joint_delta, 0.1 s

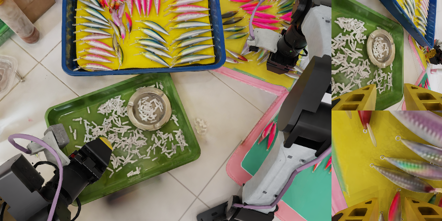R joints -40 127 98 -62 0 -85, 317 -421 19, -2 1 -100, 70 -71 -2, 27. L joints 13 63 42 -40 47 -15, 261 83 157, 49 -64 -59, 2 -67 74, 29. Camera 144 -16 768, 21 -9 -97, -39 -92 0

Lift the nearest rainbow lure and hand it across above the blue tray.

R500499489517499501501 L500500500500500500501
